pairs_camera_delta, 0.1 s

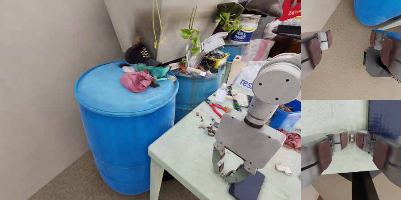R 292 294 571, 0 82 57, 60 46 -65, 32. L -511 134 349, 2 62 78, 100 -1 -1, 102. Base. Camera 578, 0 -83 -56

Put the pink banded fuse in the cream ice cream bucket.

R: position x=+0 y=+2 z=+1 grip=-2 | L: position x=+0 y=+0 z=+0 | base forward=+0 left=+0 turn_left=+0.0
